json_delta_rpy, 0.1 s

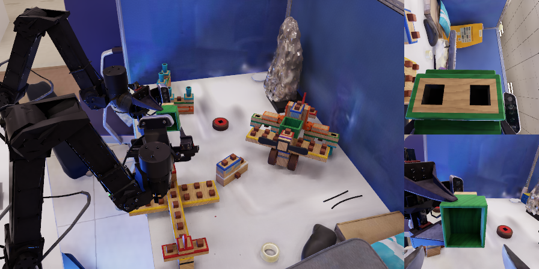R 373 -114 160, 43 90 0, 90 -43 12, 72. L 378 -54 156, 44 -90 7, -10 3 99, 63. Camera 161 -819 740, 31 71 -63, 92 -40 0

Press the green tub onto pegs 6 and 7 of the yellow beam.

{"left": {"grip": 0.25}}
